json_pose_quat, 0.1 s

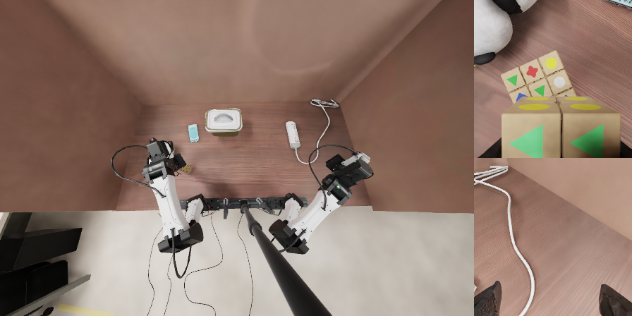R 195 -465 284, 57 -64 -51, -75 -67 1, 60. L 213 352 224, 33 21 -92, 52 -86 -1, 49. Camera 26 45 891, 30 -1 -95, -1 -100 0
{"right": {"position": [0.195, -0.465, 0.284], "rotation": [0.204, 0.795, -0.353, 0.450], "gripper": 0.060}, "left": {"position": [0.213, 0.352, 0.224], "rotation": [0.057, -0.944, -0.261, -0.191], "gripper": 0.049}}

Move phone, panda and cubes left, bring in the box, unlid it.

{"right": {"position": [0.196, -0.465, 0.284]}, "left": {"position": [0.229, 0.374, 0.212], "rotation": [0.051, -0.950, -0.245, -0.189], "gripper": 0.030}}
